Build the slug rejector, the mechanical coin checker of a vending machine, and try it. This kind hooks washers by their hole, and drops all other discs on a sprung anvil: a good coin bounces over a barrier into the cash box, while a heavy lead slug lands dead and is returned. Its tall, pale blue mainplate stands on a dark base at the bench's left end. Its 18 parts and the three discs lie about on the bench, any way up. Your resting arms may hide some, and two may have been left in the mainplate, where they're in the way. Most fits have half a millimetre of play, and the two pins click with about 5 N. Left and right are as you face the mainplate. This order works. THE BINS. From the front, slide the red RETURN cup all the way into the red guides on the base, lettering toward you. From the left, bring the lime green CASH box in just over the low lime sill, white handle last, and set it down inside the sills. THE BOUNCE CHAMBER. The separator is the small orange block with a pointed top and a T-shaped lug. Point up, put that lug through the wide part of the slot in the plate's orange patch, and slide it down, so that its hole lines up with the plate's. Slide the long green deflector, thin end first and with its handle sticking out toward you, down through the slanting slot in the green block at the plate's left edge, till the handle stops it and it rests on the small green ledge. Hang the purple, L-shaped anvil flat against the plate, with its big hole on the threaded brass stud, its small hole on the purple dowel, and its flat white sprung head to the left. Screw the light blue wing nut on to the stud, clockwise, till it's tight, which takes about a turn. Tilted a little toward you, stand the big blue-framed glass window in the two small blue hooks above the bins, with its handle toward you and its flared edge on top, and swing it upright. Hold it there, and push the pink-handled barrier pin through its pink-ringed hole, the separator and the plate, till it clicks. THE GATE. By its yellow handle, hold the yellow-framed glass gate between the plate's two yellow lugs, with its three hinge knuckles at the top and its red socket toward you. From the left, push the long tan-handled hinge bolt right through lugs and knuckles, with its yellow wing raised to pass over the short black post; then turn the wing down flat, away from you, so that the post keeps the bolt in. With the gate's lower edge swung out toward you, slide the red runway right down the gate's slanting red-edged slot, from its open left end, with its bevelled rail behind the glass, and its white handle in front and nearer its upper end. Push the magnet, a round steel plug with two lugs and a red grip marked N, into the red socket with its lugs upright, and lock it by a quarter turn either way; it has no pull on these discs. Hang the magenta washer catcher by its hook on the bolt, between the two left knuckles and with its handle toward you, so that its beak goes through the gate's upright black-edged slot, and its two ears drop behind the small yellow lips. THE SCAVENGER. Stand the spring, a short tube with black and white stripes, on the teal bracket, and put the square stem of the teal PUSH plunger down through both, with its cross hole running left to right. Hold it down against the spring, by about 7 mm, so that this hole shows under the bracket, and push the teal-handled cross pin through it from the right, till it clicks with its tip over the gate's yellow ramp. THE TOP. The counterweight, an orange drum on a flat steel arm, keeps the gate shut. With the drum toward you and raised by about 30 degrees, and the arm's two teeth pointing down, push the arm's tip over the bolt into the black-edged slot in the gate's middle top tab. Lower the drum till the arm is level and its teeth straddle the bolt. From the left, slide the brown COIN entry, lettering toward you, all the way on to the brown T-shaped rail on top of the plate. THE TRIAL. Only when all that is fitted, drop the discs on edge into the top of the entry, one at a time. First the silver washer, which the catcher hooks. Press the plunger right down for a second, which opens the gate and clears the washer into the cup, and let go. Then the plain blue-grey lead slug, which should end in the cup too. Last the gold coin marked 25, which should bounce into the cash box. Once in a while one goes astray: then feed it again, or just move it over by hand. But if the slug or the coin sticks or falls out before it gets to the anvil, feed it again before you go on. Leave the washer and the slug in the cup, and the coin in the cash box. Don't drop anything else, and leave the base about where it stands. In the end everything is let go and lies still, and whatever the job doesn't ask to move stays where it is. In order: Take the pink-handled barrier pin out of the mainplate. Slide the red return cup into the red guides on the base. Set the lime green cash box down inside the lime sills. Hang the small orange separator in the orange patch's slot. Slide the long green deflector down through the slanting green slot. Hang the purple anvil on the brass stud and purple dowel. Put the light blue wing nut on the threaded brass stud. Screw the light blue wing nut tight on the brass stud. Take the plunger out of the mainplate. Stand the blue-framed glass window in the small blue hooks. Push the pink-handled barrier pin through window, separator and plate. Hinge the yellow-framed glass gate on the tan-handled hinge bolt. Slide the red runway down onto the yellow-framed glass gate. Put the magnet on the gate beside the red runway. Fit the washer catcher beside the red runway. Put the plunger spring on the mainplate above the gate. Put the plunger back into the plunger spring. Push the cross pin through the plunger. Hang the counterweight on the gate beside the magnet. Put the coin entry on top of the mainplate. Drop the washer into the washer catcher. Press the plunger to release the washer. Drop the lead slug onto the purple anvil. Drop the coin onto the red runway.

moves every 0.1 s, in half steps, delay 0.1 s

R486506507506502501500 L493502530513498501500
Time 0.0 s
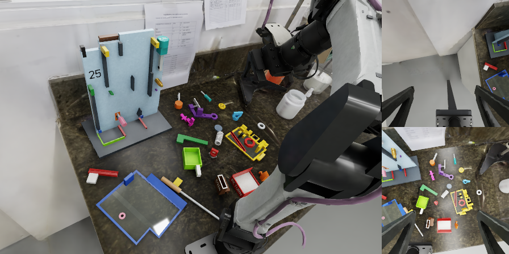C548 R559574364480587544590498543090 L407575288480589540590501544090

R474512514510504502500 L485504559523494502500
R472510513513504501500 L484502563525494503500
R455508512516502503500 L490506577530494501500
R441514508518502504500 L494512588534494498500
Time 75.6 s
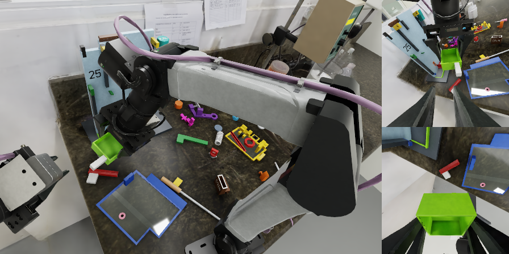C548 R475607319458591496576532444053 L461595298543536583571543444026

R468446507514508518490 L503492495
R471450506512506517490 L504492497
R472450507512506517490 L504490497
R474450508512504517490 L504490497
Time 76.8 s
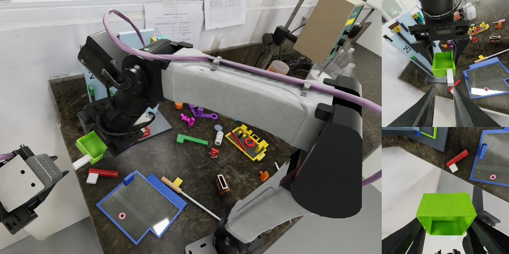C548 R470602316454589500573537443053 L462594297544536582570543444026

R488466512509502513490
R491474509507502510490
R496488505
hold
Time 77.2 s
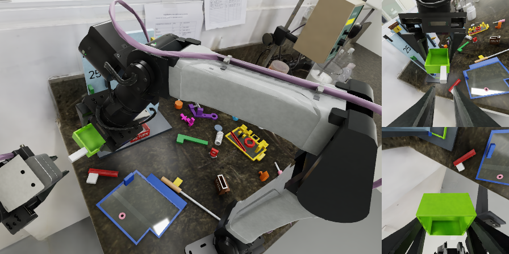C548 R469598317450587503571543444053 L462594297544536582570543444026

hold
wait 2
L499498517
L500496533499496502500
L500494533
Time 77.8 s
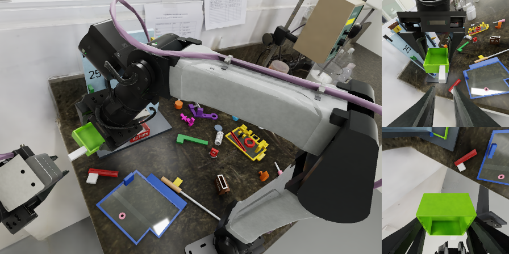C548 R469598317450586503571543444053 L462594299544537582570543443026

L504496535
L502496534503494499500
L502496534503494499500
L501500531501494498500
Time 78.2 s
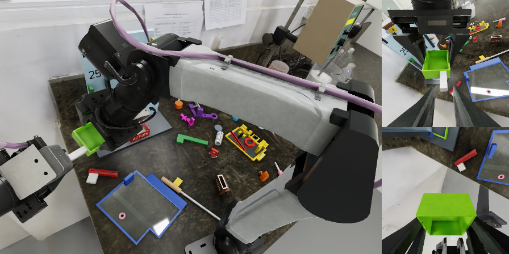C548 R469598317450586503571543444053 L464595303545539581569542441026

L501498527503494499500
L502496523504494497500
L501496521504494497500
L502502519501494498500
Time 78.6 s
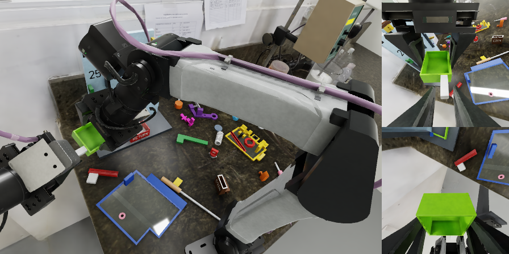C548 R469598317450586503571543444053 L465595305545538581569543441026

L502508514499496497500
L503510512
L499508511
L498506508
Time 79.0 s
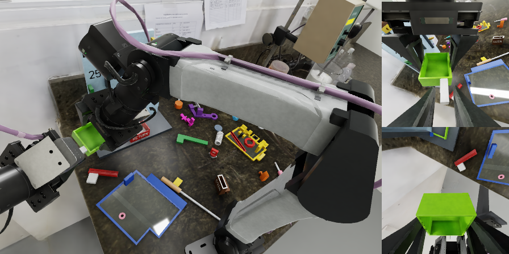C548 R469598317450586503571543444053 L466596306545538580569542441026

L497506507
L496508505
L496508505
L496508505
